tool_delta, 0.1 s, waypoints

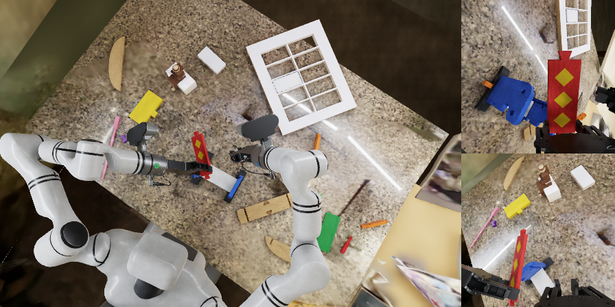R 23 926 109, -41 90 18, 87 31 39, 22. L -78 948 56, 71 71 -6, 70 -69 15, 47. Camera 1163, 1 99 11, 100 -1 0

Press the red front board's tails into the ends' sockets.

R514507469506515514499 L495542528484499517455
